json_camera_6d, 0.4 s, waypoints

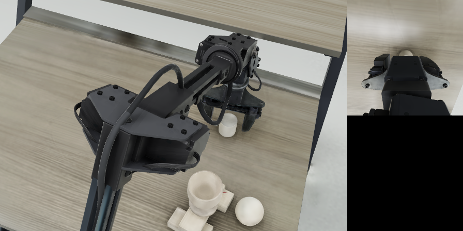R 90 4 699, 0 60 80, 96 22 -16, 56. Camera 593, 0 -61 -80
{"arm": {"position": [0.090, 0.004, 0.699], "rotation": [0.274, -0.771, 0.575, 0.962, 0.220, -0.162], "gripper": 0.056}}

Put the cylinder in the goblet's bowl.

{"arm": {"position": [0.090, 0.005, 0.700], "rotation": [0.280, -0.761, 0.585, 0.960, 0.223, -0.169], "gripper": 0.013}}
